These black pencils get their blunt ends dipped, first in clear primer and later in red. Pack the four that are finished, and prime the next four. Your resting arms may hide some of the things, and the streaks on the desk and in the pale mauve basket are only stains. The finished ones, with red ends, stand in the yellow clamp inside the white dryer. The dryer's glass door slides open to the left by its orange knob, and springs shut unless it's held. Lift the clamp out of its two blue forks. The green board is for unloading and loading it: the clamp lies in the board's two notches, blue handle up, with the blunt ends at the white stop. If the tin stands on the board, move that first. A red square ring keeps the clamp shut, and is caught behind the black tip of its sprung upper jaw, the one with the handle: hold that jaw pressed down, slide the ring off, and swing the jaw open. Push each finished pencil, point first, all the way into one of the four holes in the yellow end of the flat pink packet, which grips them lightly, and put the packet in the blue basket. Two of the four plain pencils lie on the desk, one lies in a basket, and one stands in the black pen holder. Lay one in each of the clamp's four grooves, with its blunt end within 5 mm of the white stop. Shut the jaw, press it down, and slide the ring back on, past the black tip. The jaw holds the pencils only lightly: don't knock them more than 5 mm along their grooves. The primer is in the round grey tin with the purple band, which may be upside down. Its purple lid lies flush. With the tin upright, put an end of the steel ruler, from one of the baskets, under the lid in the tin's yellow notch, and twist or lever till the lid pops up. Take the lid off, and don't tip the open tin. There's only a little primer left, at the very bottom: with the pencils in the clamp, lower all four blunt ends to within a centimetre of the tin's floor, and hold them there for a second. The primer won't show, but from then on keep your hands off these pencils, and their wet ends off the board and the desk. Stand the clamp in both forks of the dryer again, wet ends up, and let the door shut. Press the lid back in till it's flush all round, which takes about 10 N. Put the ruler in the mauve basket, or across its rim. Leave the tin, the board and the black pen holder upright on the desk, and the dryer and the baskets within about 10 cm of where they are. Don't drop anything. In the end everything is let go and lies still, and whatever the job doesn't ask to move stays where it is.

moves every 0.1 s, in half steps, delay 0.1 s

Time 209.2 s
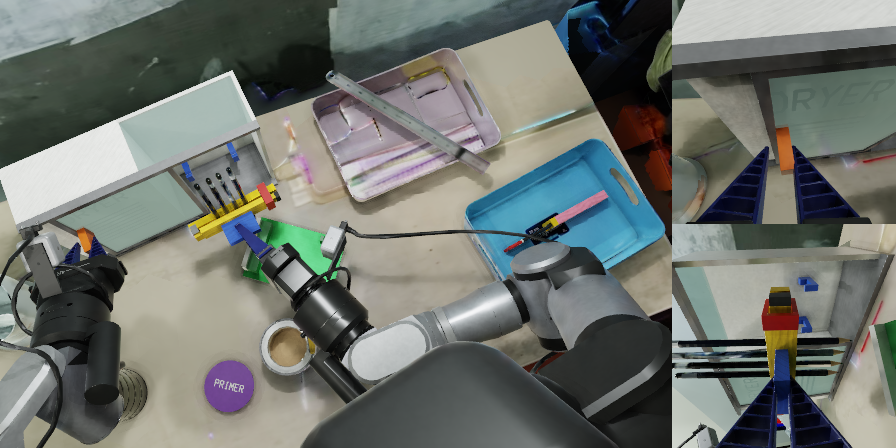C576 R467712303435513575506599489012e577688271 L408710295473558577594500533025e411642183

R485508515498506499490 L466500483e501500478
R489508512498504499490 L471500486
R493504508 L480500491
R493504505 L490500497
R492506507 L494500499
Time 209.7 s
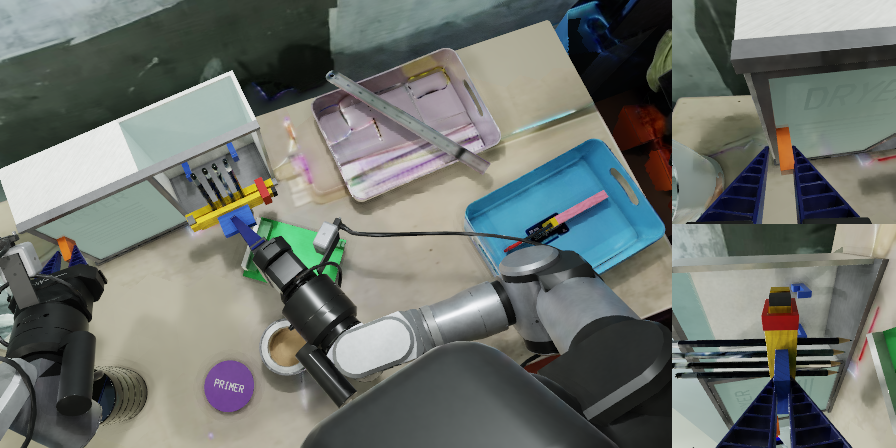C576 R465715306439515578507599487012e574688271 L402710292473558577594500534025e411641179

R492506507 L495500497
R493506505 L495500497
R493506505 L495500497
R492506507 L496500498
R493502505 L496500498
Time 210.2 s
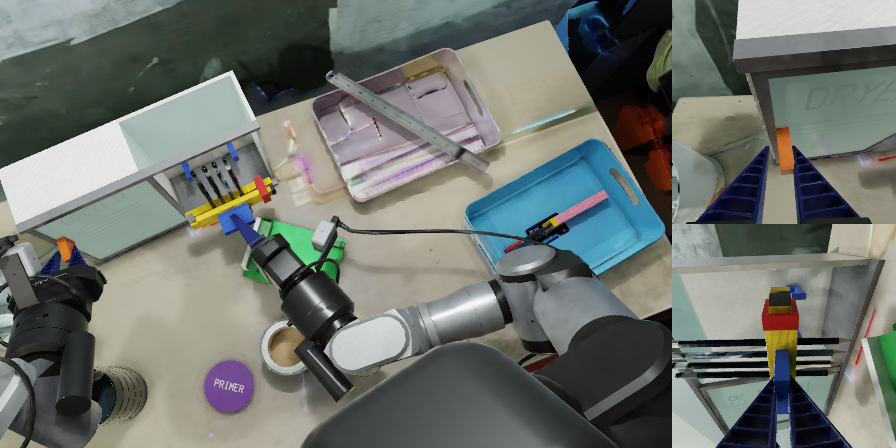C576 R464718308439515578507599486012e573688271 L402710292473558577594500534025e411641179

R495496502
R494496499
R495496497
R496496498
R496496498
R496496498
R496496498
R496496500
R496496500
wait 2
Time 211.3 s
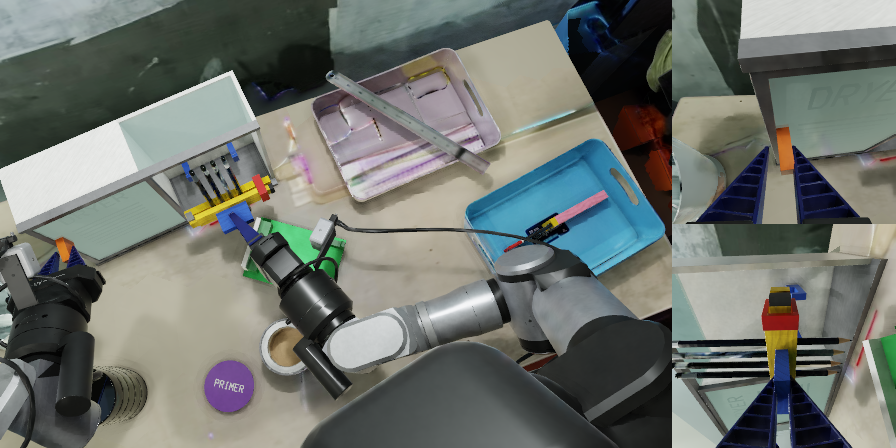C576 R463718308439515578507599487012e572688271 L402710292472558577594500534025e411641179

hold
R493504508
R490510515498502499490
R481508538
R473502553
R472498567
R470500566
